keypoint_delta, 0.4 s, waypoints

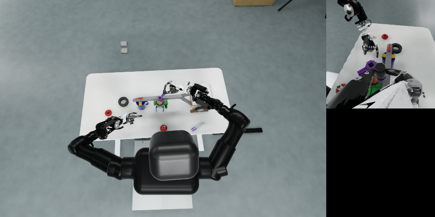R 24 934 470, -85 50 -19, -22 0 98, 20, tips -17 121 198, -18 161 214, -29 117 165, -49 121 160, -70 124 156. L -169 1147 372, 88 34 33, -47 75 47, 91, tips 15 76 203, 16 194 201, 30 114 158, 51 119 153, 72 125 149. Camera 1207, 1 94 35, 100 -1 0

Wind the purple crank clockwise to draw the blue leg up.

R513501482495500521504500482t500500500i500500500 L490491518488514499502527477t500501500i500499500m500500500
